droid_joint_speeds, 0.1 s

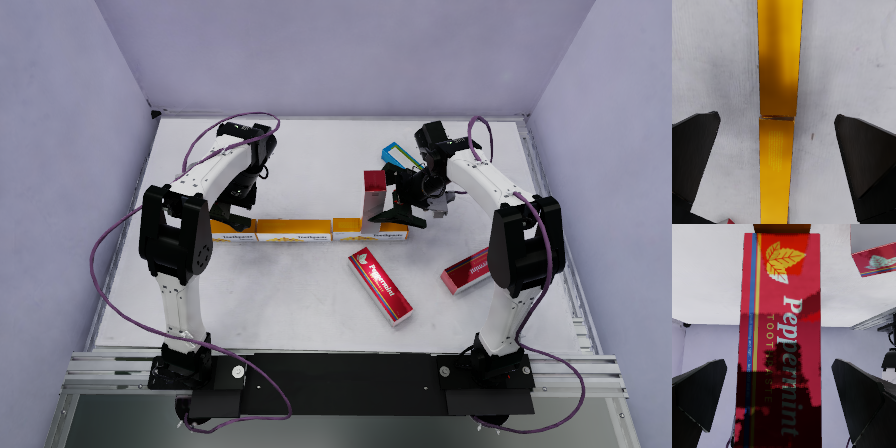R joints 15 109 86 -56 -33 108, 357 -85 150, 1 57 -82, -100 -1 -2, 91. L joints -17 115 97 -81 -26 -109, 355 246 119, -1 49 -87, 100 0 -1, 91. Camera -160 6 960, 49 1 -87, 0 -100 -1

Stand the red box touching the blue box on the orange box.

[-0.21, -0.04, 0.14, -0.33, -0.04, -0.25, 0.00, 0.00, 0.00, 0.00, 0.00, 0.00, 0.00, 0.00]
